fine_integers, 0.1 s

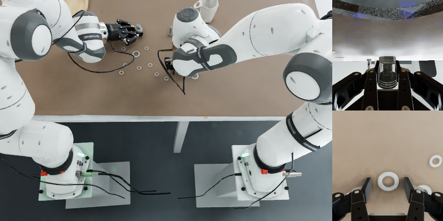R 358 -75 8, 0 0 -100, 7 -100 0, 58. L 558 111 21, 38 -83 -41, 91 41 1, 31. Camera -219 6 985, 37 -2 -93, 0 -100 2
35821,-7464,824,-31395,-1079,-9,5776,55791,11122,2054,11271,17379,-7135,3066

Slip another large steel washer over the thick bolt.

35775,-7551,872,-31394,-1195,16,1779,55603,11104,1374,11330,17470,-7197,3
